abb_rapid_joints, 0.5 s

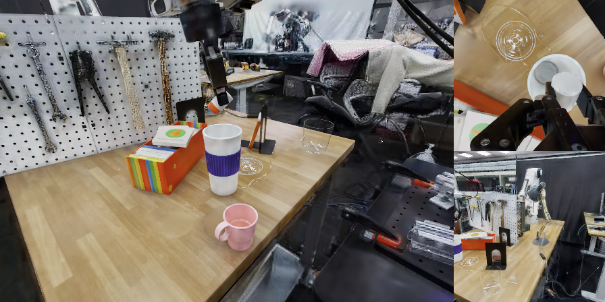R joints -18 16 49 -119 -19 116 -18, 465 234 234, -13 -18 -97, -84 54 1, 29. Camera 111 532 346, 67 -58 -46, -67 -75 -2
MoveAbsJ [-18.2,16.1,49.5,-118.6,-18.8,116.4,-17.6], vmax, fine, tool0;
g_MoveTo 29.0;

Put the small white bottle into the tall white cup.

MoveAbsJ [-17.9,15.5,49.1,-118.4,-19.0,114.3,-17.0], vmax, fine, tool0;
g_MoveTo 0.3;
